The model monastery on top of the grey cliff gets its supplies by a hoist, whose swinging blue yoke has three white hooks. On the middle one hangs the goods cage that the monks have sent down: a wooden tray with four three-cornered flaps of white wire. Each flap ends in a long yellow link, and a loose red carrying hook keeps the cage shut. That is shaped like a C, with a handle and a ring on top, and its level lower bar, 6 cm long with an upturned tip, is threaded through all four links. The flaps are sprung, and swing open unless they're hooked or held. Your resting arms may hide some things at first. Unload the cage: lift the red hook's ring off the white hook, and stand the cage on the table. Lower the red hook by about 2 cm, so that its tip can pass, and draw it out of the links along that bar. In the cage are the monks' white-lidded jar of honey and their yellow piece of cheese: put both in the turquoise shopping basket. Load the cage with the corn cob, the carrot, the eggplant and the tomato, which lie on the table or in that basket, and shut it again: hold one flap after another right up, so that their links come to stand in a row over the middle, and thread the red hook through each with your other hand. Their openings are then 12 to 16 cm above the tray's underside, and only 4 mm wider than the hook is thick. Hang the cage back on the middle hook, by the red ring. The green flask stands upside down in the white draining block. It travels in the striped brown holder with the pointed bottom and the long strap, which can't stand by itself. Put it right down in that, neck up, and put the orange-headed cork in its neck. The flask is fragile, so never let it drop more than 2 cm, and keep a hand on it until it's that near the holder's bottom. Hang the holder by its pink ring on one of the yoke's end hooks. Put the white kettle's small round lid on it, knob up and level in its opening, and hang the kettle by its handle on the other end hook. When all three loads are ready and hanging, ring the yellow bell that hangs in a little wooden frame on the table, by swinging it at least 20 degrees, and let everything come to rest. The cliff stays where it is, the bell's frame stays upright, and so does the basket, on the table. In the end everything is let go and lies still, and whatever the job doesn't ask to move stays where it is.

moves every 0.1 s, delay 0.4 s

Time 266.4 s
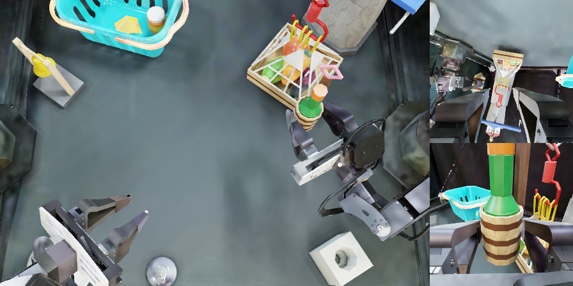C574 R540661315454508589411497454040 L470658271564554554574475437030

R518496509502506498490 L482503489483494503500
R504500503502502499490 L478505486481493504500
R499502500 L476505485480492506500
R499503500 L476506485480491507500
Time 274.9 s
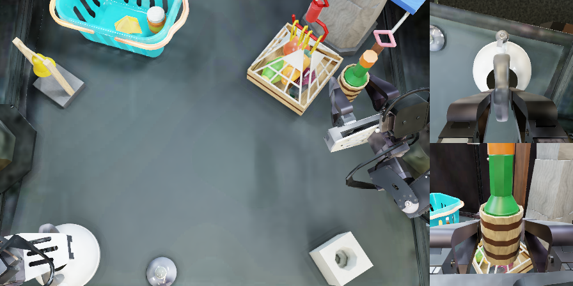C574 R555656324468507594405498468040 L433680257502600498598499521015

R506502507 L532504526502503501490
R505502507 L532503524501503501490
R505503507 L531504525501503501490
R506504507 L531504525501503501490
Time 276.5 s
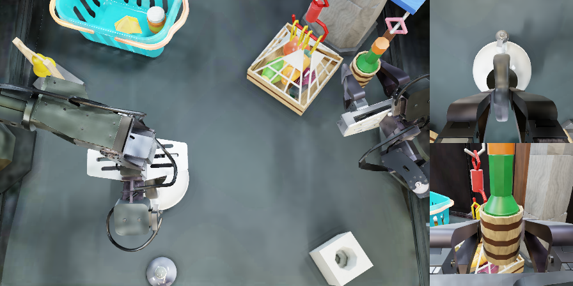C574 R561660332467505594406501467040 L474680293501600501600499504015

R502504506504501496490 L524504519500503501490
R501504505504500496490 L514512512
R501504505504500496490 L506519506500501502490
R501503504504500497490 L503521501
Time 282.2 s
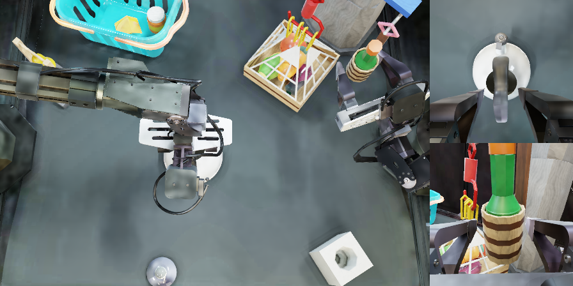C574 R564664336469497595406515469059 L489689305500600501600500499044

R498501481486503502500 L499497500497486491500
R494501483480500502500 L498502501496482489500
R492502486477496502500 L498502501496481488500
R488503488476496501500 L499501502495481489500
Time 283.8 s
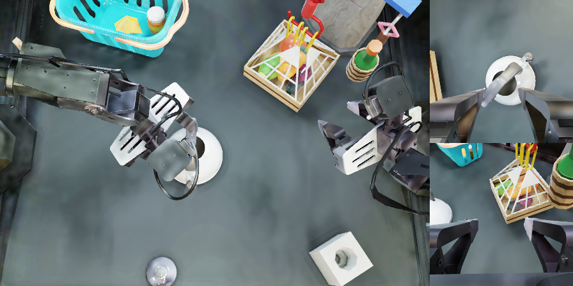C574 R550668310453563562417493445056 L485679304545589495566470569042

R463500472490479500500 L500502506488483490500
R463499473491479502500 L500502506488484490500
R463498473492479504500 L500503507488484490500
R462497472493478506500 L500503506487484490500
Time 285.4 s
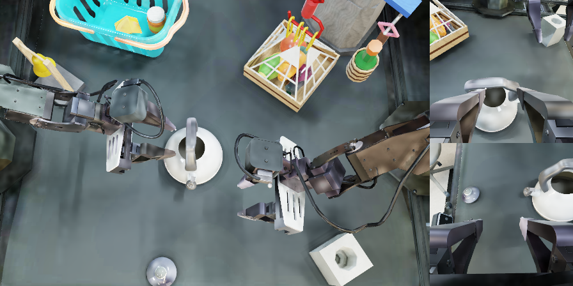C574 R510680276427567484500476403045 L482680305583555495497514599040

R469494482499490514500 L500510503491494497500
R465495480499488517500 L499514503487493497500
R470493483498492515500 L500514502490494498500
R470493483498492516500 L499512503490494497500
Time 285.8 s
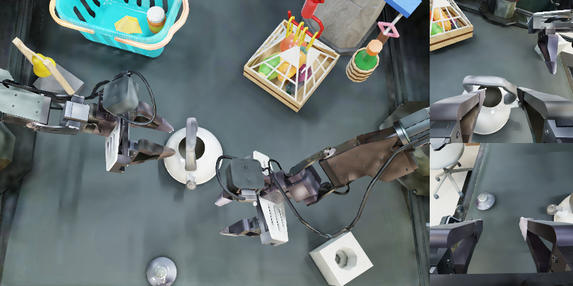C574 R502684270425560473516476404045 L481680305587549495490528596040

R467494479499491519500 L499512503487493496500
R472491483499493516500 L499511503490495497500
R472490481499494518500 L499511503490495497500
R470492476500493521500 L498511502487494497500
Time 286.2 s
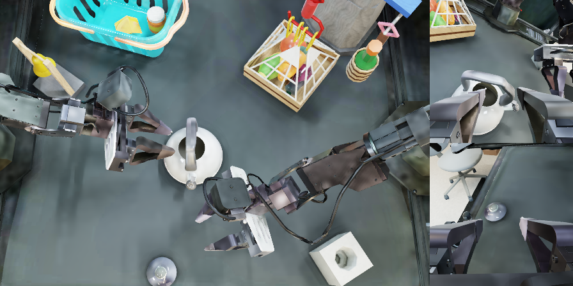C574 R494688263422550463531481407045 L481682305590543495484543589040

R471496476500493523500 L497512503483493496500
R474497478500494522500 L497511503482493495500
R478502483499497516500 L497512503484494496500
R481504488498500510500 L498511502487495497500
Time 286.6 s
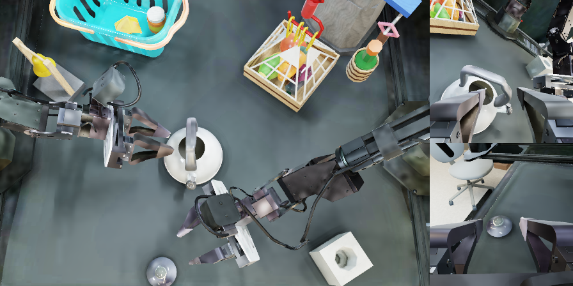C574 R485692257418538457543490410045 L480682304593536495481559578040

R485503489497500506500 L498511502489496498500
R489495492497500506500 L499510502494498499500
R490492494497500506500 L498511501496499500500
R491492495498500506500 L498511502495499501500
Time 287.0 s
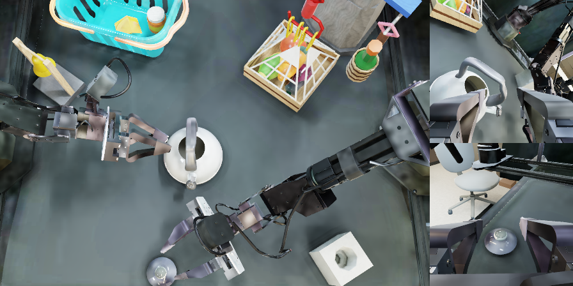C574 R479699252416527453549498413045 L479683304596527496481577561040

R491492496498500506500 L498511502495499501500
R492491495498500505500 L499511502497499501500
R492489495498500505500 L499510504498498501500
R492490495498501505500 L499510504497498501500
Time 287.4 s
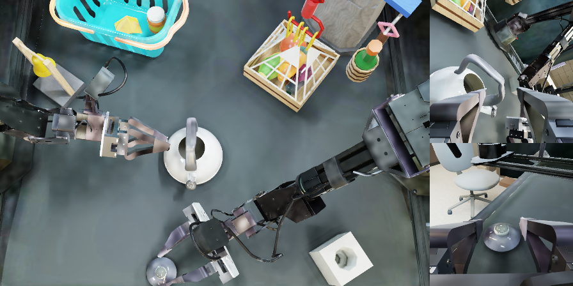C574 R478704250416526452549498413045 L479683304597524495482583553040

R491488496498501506500 L499510503497499501500
R492488495498500506500 L499511503497499501500
R492485496498500506500 L499511503
R492483496498500506500 L499510504
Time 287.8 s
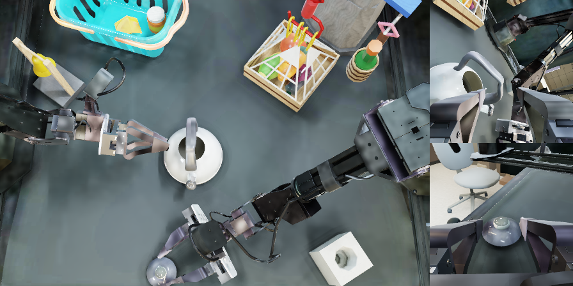C574 R478708250416527453549498413045 L478683304598522495483586547040

R492481496498500506500 L499510504
R492480496498500506500 L499510504
R493480495498500506500 L499510504
R493481496498500506500 L499510504502499502500
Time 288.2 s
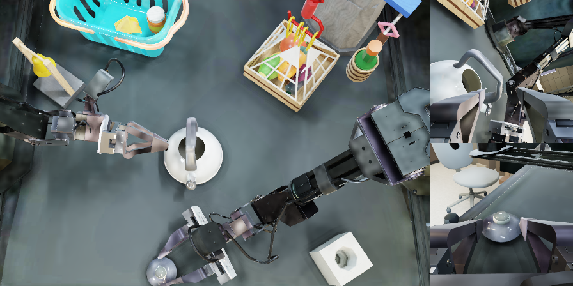C574 R477710250416527453549498413045 L478684304598520495484588544040

R493481497498500505500 L500509504
R493480497498500505500 L500510503502499503500
R493480496498500505500 L499510502502500503500
R493480497498501505500 L500509502502500502500
R492480497498501506500 L500509502
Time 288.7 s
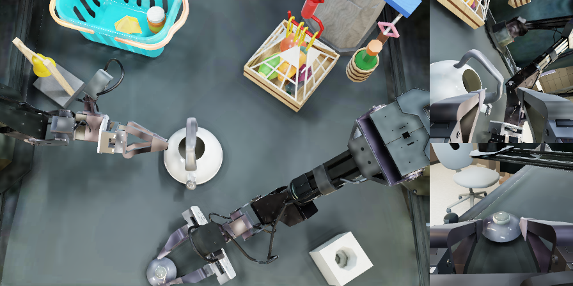C574 R477710250416526452549498413045 L478684304598520496484589544040

R493480497498500506500 L500508502
R493479496498500506500 L500508502502500502500
R493480496498500505500 L499509502502500502500
R493481497498500505500 L500509502502500502500
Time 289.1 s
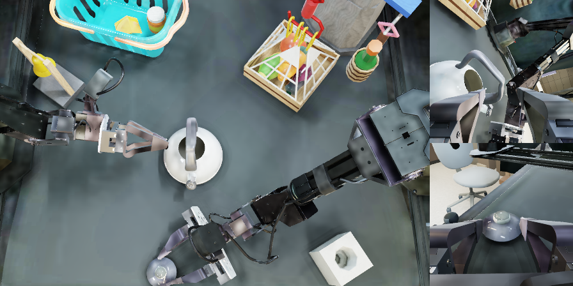C574 R477710250416526453549498413045 L478684304598520496483589543040

R493480497498500505500 L499509501502501502500
R500500500500500500500 L500500500500500500500
L500500500
R499496500
R497489499498500503500 L500505500
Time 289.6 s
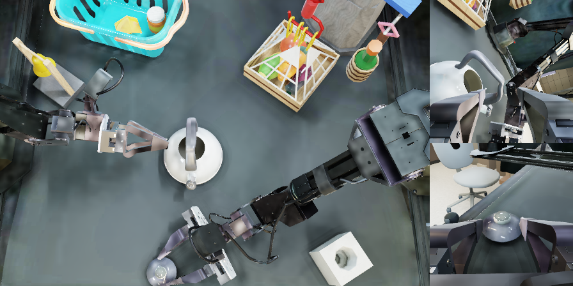C574 R477710250416526452549498413045 L478684304598520496484589544040

R497488499498501503500 L500505500
R497490500499501502500 L500505499
R499496500500500501500 L500506499
R500498500 L501506499
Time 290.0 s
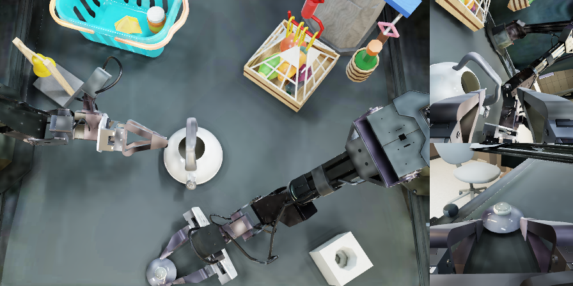C574 R478713250417529452550498413045 L478682305598519497484589542040

R499495500 L500506500
R499496500 L500506500
R498495500 L500506500
R498495500 L500506500
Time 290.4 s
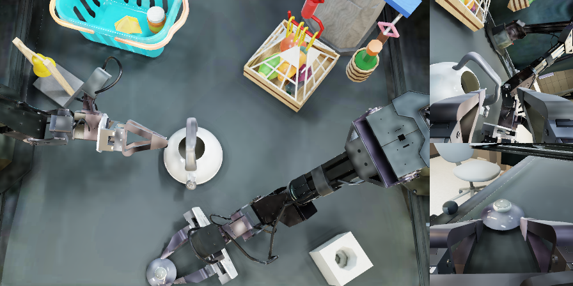C574 R478714250417530452550498413045 L478682305598519497484589542040

R498495500 L500506500
R498495500 L500506500
R499496500 L500507500
R499496500 L500506500
R499495500 L500506500
R498495500 L500506500
R499496500 L500506500
R499495500 L500506500
R499496500 L500506500
R498494500 L500506500
R498495500 L500506500
R499496499 L500506500
R499496500 L500506500
R499496500 L500504500
R498495500 L500501500500500500500
R499496500 L500500500
R499496500
R499495500
R499495500 L500504500
R498494500 L500504500
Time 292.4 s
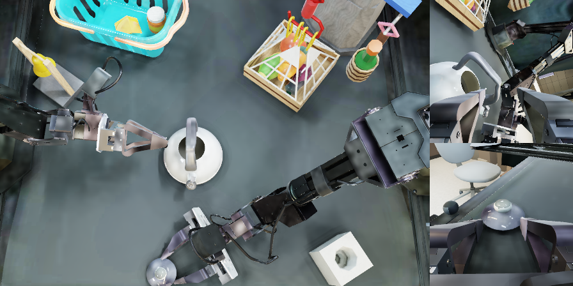C574 R478714250417529452550498413045 L478682304598519497484590542040

R498495500 L500504500
R498495500 L500504500
R499496500 L500504500
R499496500 L500503500
R499496500 L500503500
R499496500 L500504500
R498495500 L500503500
R499496500 L500503500
R499496500 L500504500
R499496501 L500503500
R499496500 L500504500
R499496500 L500503500
R499496500 L500503500
R500491500500500500500 L498508501493499500500
R501486500 L495513502486498499500
R500482499 L495514502482498497500
R499479499 L496512503482497496500
R493473499497500505500 L497510507481496496500
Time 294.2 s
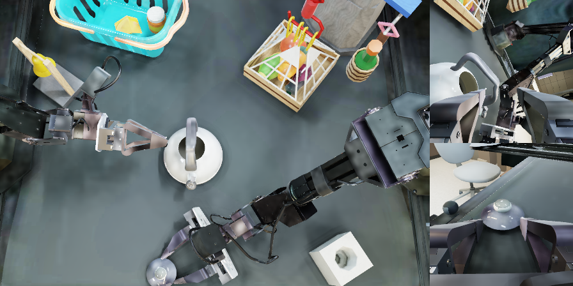C574 R478714250417530452550498413045 L478682304598518496485591539040

R489470500496501508500 L497508508482495496500
R489473500496502508500 L497507508488496498500
R486472501496502508500 L497507506489497498500
R486472501496502508500 L496508505488497498500
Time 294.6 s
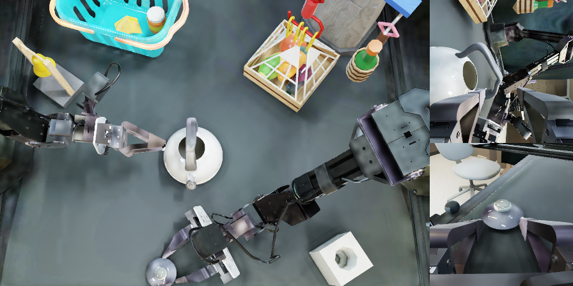C574 R479712250418531452550499413045 L477685303599511495490598515040

R485472501497502508500 L497508505488497498500
R488475501497501507500 L496508504486496497500
R490478500498501506500 L496509502484497497500
R493484500499500504500 L497506501489498498500
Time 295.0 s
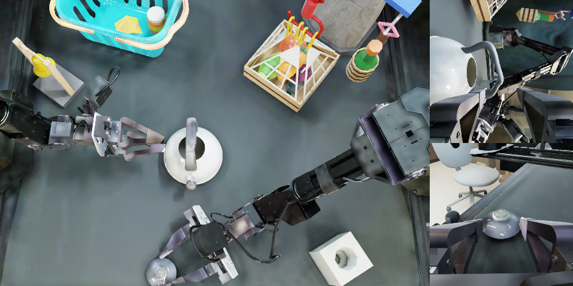C574 R478709250416526453549498413045 L477686305600506497494600497040

R495486499499500503500 L499503500496500499500
R496489498499499502500 L500501500
R497490499 L500501501
R496490500
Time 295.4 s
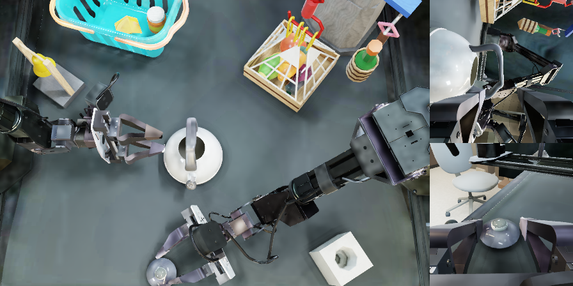C574 R477707250415524453548499412045 L476687305600500499500598479040

R496490500
R496490500
R496490500
R496490500
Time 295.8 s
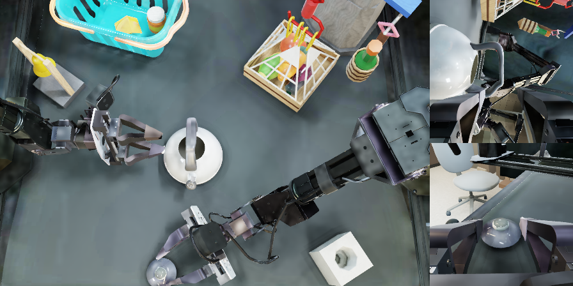C574 R477707250416524452549499413045 L476687305600500499499598479040

R496490500 L500500502
R496490499
R496490500
R497491500
R496491500
R496491501
R496492501
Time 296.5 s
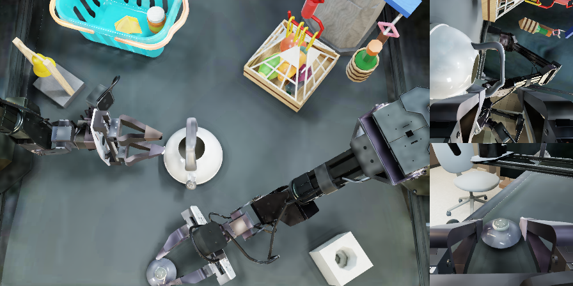C574 R477707250416524452549499413045 L476687305600501499499598479040

R497492500
R496491501
R496492501
R496492501
R496492501
R496492501
R496492501
R497493501
R498495501
hold
R499499501
hold
R499499501
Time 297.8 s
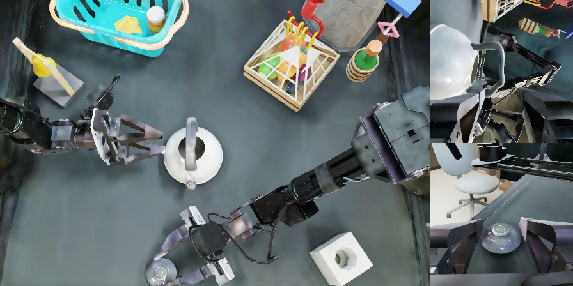C574 R476705249415522452549499413045 L476687305600501499499598479040

R499498501
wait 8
R497506498 L510502500501500499500
R495510494 L519503501
R497512494 L517504502
R499516495 L517504501500499500500
R500515494 L518503500
R501516493 L518502500
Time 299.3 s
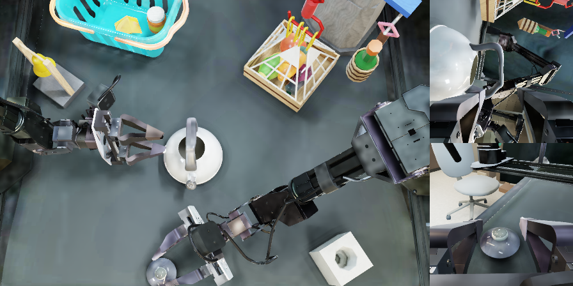C574 R474704249415520452549499413045 L479687305600499499500598479040

R501516493 L516502498
R501516492 L513503498
R502514492 L509503499
R503512493 L509502498
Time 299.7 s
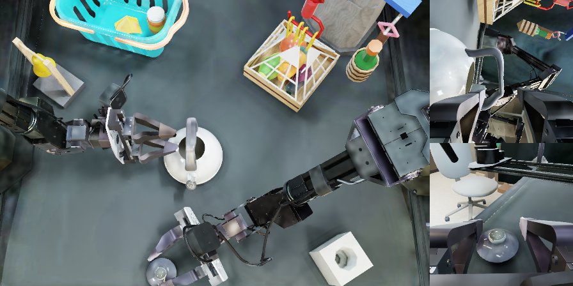C574 R473706249414520453548498412045 L484687306600499500501598479040

R504509492 L509502498
R505511493 L509502498
R506509494 L505500497
R507509496 L502499496499501501500
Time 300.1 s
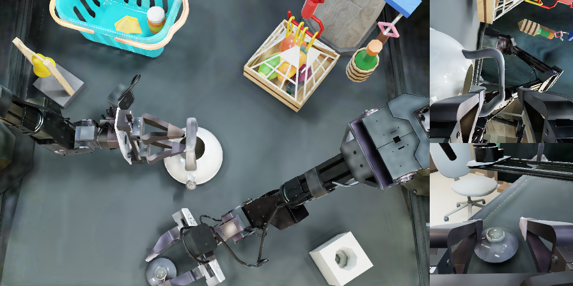C574 R472707249414520453548498412045 L487687306600499500501598479040

R506508496 L501499497
R506509496 L501497496
R506510496 L501497496
R506509496 L501498497
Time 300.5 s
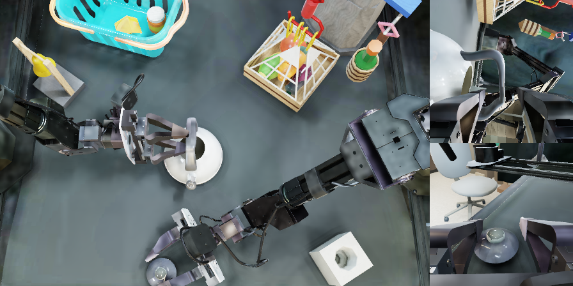C574 R472707249414520453548498412045 L488688306600500501500598479040

R506509496 L501498496
R506509496 L501497496
R506510496 L501497496
R506509496 L501498497
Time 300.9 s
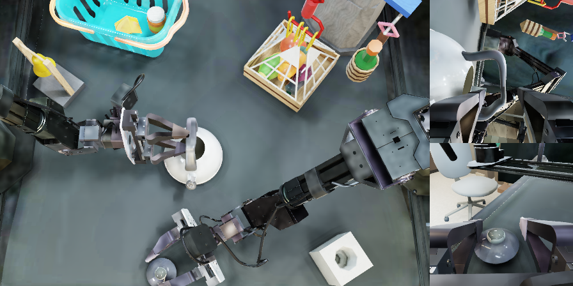C574 R472707248414520453548498412045 L488688306600501501499598479040

R506509496 L501497497
R506510496 L501498496
R506510496 L501497496
R506509497 L501497496
R505507497 L501497497
R504506498 L501497497
R502505499 L501497497
R502505499 L501497497
R502505499 L501497496
R503506499 L501497496
R502504499 L501496496
R502504499 L501497496
R502504499 L501498497
R502504499 L501498497
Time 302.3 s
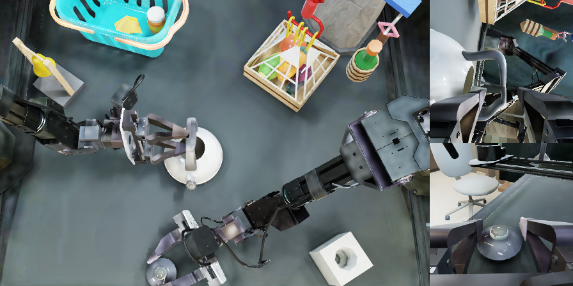C574 R473708248415521452548498413045 L488688306600501501499598479040

R502503500 L501498496
R502503499 L501498496
R501502499 L501497497
R501502499 L501498497
R501502499 L501498496
R501502499 L501498497
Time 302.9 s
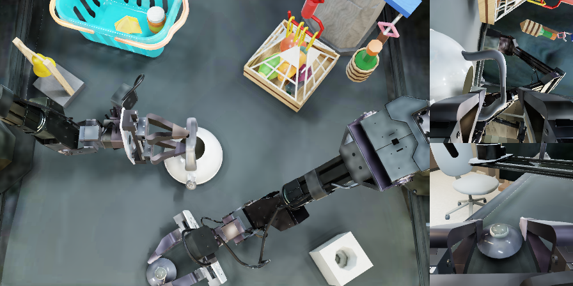C574 R473709248415521452549499413045 L488688306600501501499598479040

R501502499 L501498496
R501502499 L501498496
L501498497
L501498496
L501498496
L501498496
L501498496
L501498496
L501498496
R500500500500500500460 L501498497500501499460
R500499500500500500460 L501497497500501499460
R500500501500500500469 L501498497499501499475
R500500501500500500479 L501500497500501500493
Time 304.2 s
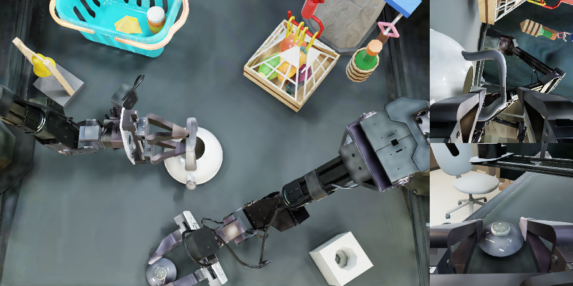C574 R473709248415522452549499413045 L488688306600501501499598479040

R500500501500500500479 L501499497500501500493
R501500500500500500479 L501500497500501500493
L501500497
L501499497
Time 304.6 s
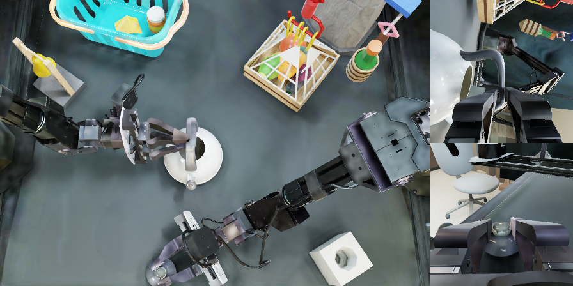C574 R473709248415521452549499413021 L488687306600500500500598479007

L501500497
L501500497
L501500497
L501499497
L501500497
L501500497
L501499497
L501499498
L501500497
L501499497
L501500497
L501500498
R501487502 L500502499
R503476503501500499490 L499504500
R506467513500503500490 L499502501
R508464523499506501490 L501501501
R506473522499506501490
R509477527499507501490
R514481533499509501490
R516478537499510502490
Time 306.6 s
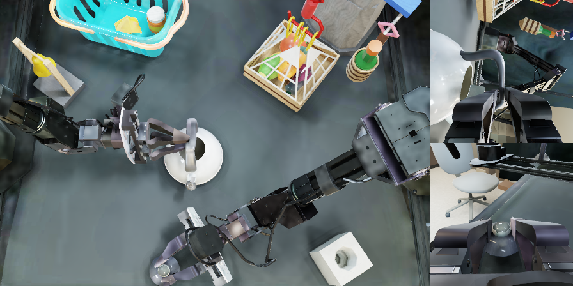C574 R476702250414523454547499412021 L488687306600500500500598480007

R518479538499509502490
R519480538499509502490
R519483538499509502490
R520486538499510501490
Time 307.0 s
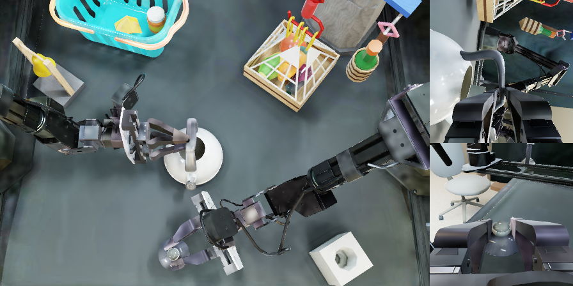C574 R482696259411523461540499408021 L488687306600500499500598480007

R521488539500510501490
R521490539500510501490
R521492539500510501490
R522495540500510500490
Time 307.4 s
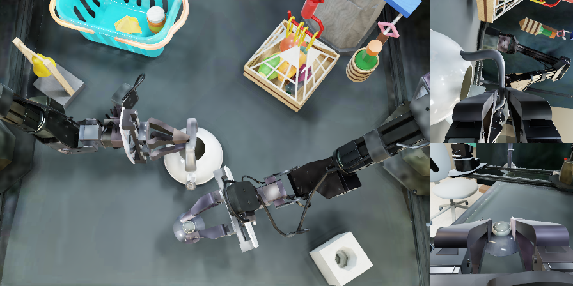C574 R489691271407522470530498405021 L488687306600500499500598479007

R522496539499510500490
R522498539499510500490
R522500539500509501490
R521501537500509501490
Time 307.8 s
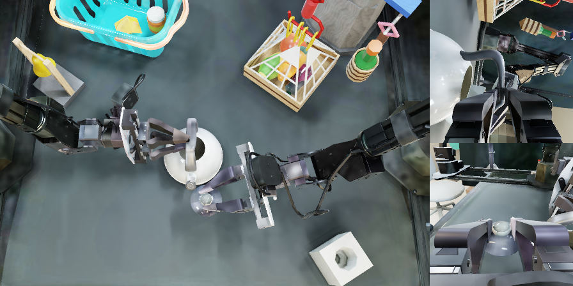C574 R498688283404522480520499402021 L488687306600500499500598479007

R514501527500507500490
R513503521500505499490
R512503519500504500490
R512503519500504500490
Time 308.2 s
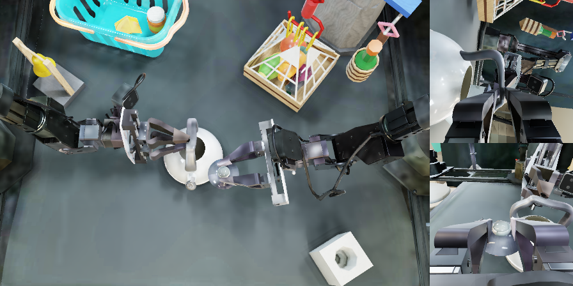C574 R505687295403521490510499400021 L488687306600500499500598479007

R510503517500504500490
R508503514500503499490
R506503512
R506504511500503499490
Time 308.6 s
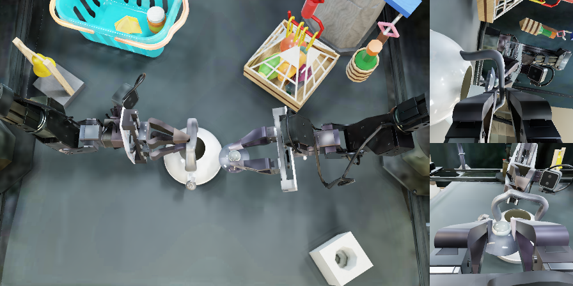C574 R510687301402521495505499400021 L489687306600500499500598479007

R505504511499503500490
R505503509
R502505507
R499505504499502498490
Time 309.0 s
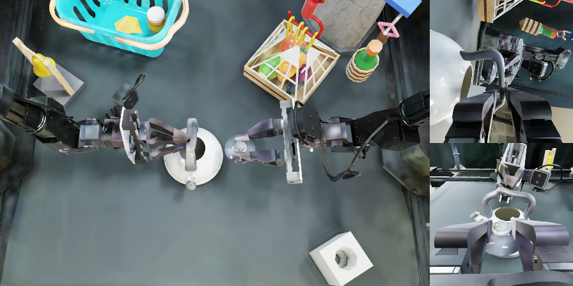C574 R512687305402520497502499400021 L489687306600500499500598479007

R498506503
R499506502
R498504501
R498503500
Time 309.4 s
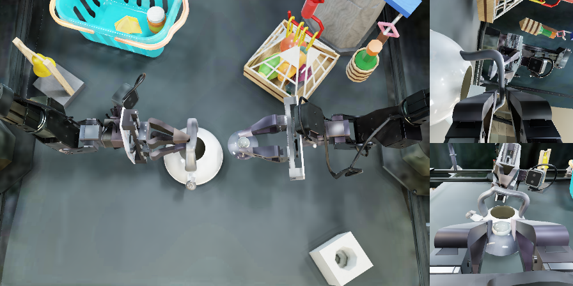C574 R513687306402520499501499400021 L489687306600500499500598479007

R498503500
R498503500
R498503500
R498503500
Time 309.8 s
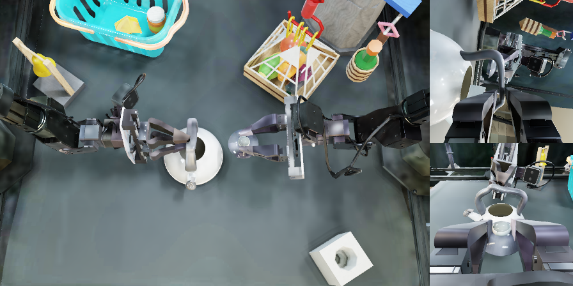C574 R513688307402521500500499400021 L489687306600500499500598479007

R498503499
R498503499
R498503500
R498503500
R498503500
R498503500
R498503500
R498502500
R498501499
R498500500
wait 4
